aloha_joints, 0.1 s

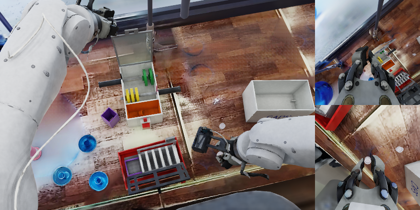R joints 57 -56 -74 -127 19 4 24, 327 -192 54, 15 21 -97, 82 -57 0, 19. L joints -44 -86 60 -52 -56 -17 -33, 679 56 314, 57 -38 -72, -62 -78 -8, 0. Camera 188 38 898, 37 -8 -92, -21 -98 0
[-0.770, -1.496, 1.053, -0.904, -0.974, -0.304, -0.569, 0.00, 0.990, -0.977, -1.298, -2.215, 0.334, 0.064, 0.414, 0.16]

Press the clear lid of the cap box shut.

[-0.720, -1.504, 1.037, -0.846, -1.010, -0.272, -0.559, 0.00, 0.990, -0.977, -1.298, -2.215, 0.334, 0.064, 0.414, 0.00]
